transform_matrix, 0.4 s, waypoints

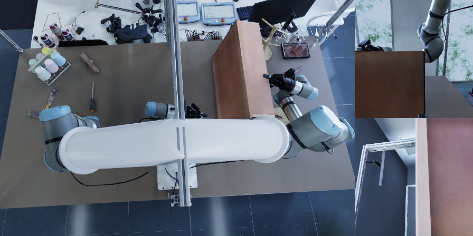R 443 -539 406, 33 92 19, 0 20 -98, 16. L 232 -175 394, -10 -96 -25, -99 10 0, 0. Camera -170 -5 1633, 31 -1 -95, -6 -100 0
right matrix: 0.944 0.003 0.330 0.443 -0.324 0.199 0.925 -0.539 -0.063 -0.980 0.189 0.406; gripper: 0.016
left matrix: -0.027 -0.995 -0.099 0.232 -0.244 0.102 -0.964 -0.175 0.969 -0.001 -0.245 0.394; gripper: 0.000

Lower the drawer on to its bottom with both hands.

right matrix: 0.946 -0.003 0.325 0.443 -0.320 0.162 0.933 -0.522 -0.055 -0.987 0.152 0.413; gripper: 0.000
left matrix: -0.026 -0.995 -0.098 0.231 -0.244 0.102 -0.964 -0.175 0.969 -0.001 -0.246 0.394
